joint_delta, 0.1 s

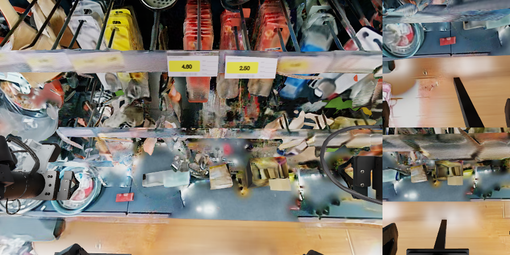R joints -22 62 91 -93 -10 -20, 185 -320 725, 48 0 -88, 1 -100 0, 98. L joints 31 65 50 -61 9 30, 200 366 532, 28 -3 -96, -2 -100 3, 98. Camera 48 -5 1131, 48 3 -88, 2 -100 -2

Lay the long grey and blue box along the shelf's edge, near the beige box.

L453504443578472442500
